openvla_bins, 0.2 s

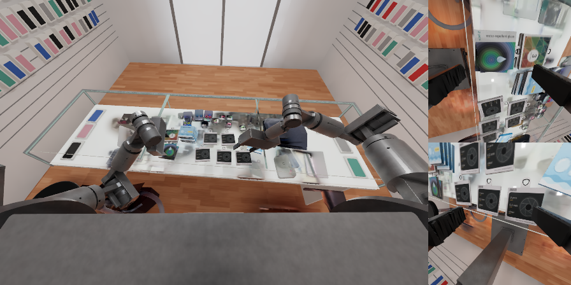R 154 33 765, -42 36 83, 91 16 39, 96. L -265 13 794, 0 33 94, 0 -94 33, 96. Base. Head 0 56. Camera 768, 0 -56 -83

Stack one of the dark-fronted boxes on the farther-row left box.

128 128 128 128 128 128 253 128 128 128 128 128 128 253 136 129 128 128 128
